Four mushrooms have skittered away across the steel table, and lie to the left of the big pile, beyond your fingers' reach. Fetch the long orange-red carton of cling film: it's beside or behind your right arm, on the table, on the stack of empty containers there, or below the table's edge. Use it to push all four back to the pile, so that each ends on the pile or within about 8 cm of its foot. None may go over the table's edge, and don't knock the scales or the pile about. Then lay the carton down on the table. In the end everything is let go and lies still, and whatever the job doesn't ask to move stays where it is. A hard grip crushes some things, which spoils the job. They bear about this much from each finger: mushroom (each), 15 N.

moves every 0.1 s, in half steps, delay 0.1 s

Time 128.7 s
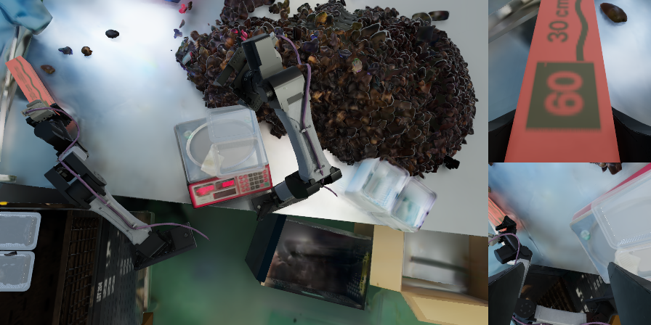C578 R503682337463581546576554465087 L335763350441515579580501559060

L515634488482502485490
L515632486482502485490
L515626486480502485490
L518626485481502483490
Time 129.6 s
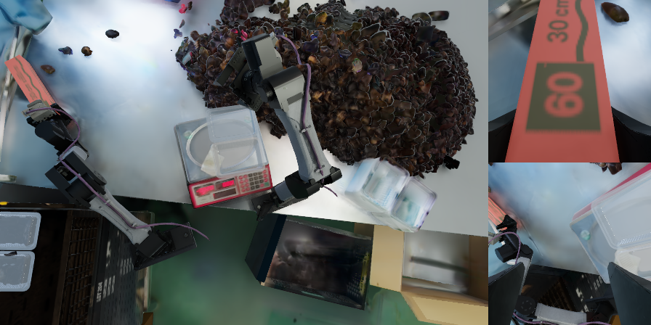C578 R503682337463581546576554465087 L334764351441515580580500559060

L501504498
L501504498
L502502505
L505498510
L515494531
L524490548498500499490
L537490570
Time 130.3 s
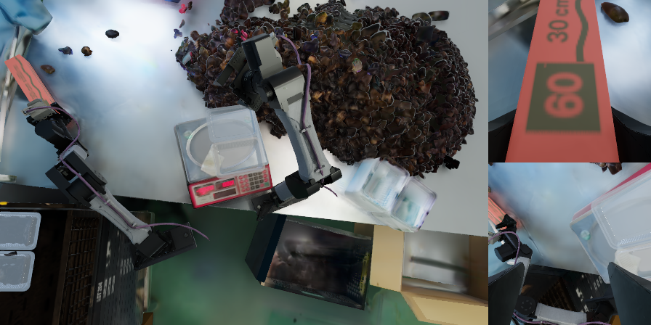C578 R503682337463581546576554465087 L334764352441516579580501560060

L543492583
L537494572
L534496569504502501490
L530494567
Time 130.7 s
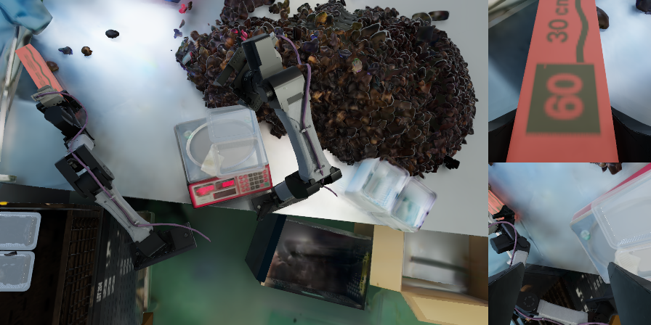C578 R503682337463581546576554465087 L342764364442518580581502558060

L522492558
L535494565506502502490
L542492569506504502490
L538492562506504500490
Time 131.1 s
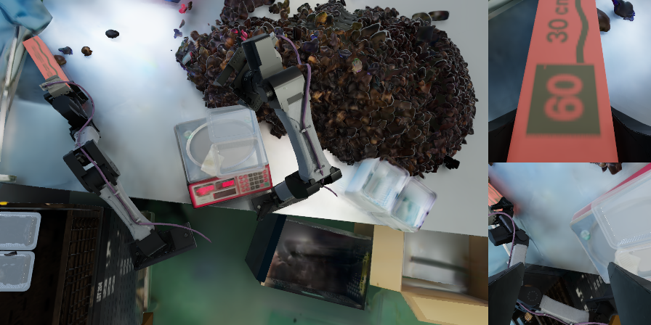C578 R503682337463581546576554465087 L346764373443519580582503558060

L546494562506508500490
L552494564506510500490
L544494555506510500490
L554496557506512500490
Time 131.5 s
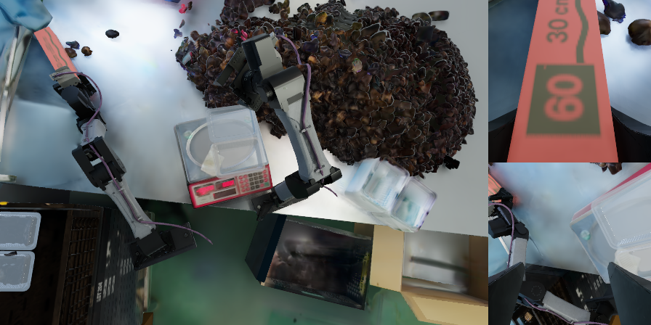C578 R503682337463581546576554465087 L354764382446519582584502554060

L562496559506516500490
L556496551506516500490
L567496552506522500490
L577496554506528500490
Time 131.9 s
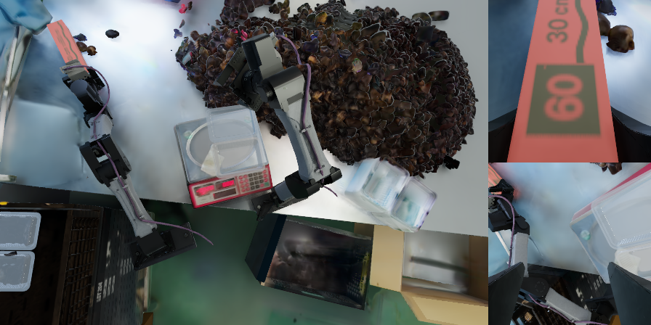C578 R503682337463581546576554465087 L362764389451519585587502549060

L568496547506526500490
L582496545506532500490
L590496546504538499490
L576496539504534501490
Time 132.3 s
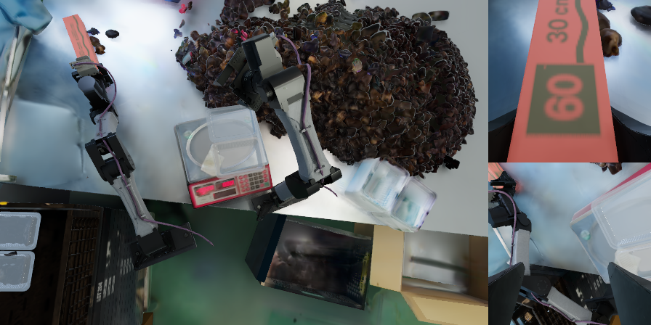C578 R503682337463581546576554465087 L371764395461518590592501540060

L583496535504540501490
L592494534506544502490
L603496533506550502490
L610496531506554502490
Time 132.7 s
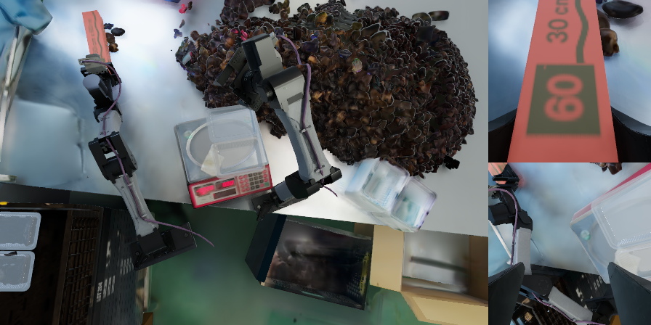C578 R503682337463581546576554465087 L381764399476519595597500525060

L614496526506556502490
L613494522504558501490
L613494516504558501490
L616494514506558500490
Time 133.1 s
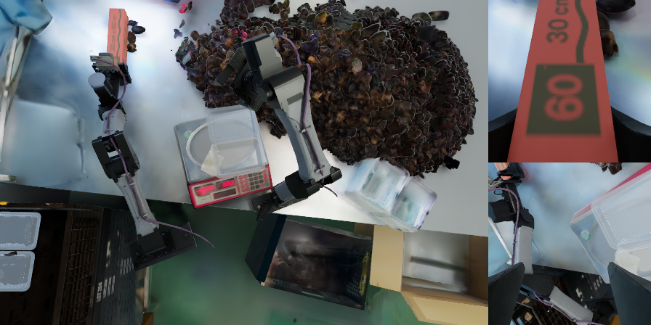C578 R503682337463581546576554465087 L395764402498518598600499502060

L617494511506556500490
L614494507506552500490
L598494504506544500490
L582496501506538500490
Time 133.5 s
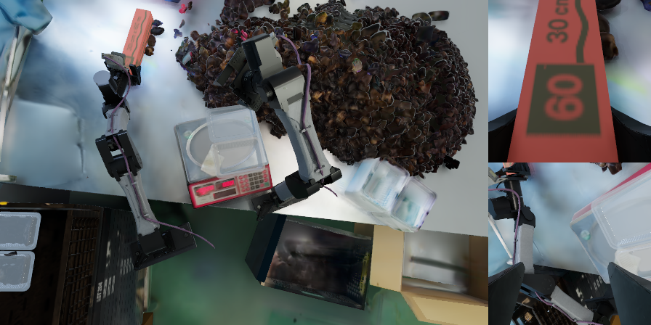C578 R503682337463581546576554465087 L409764403520518596598498480060

L566494499506530502490
L553494499506526502490
L545494499506522502490
L542494500504520499490
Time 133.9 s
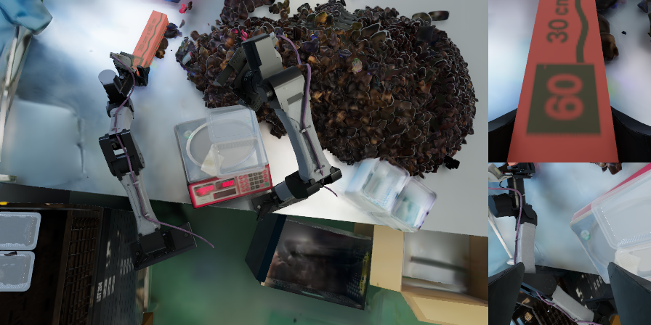C578 R503682337463581546576554465087 L417764402531517594595498469060

L540494499504518499490
L540494499504516499490
L540494499504516499490
L541494497504516499490
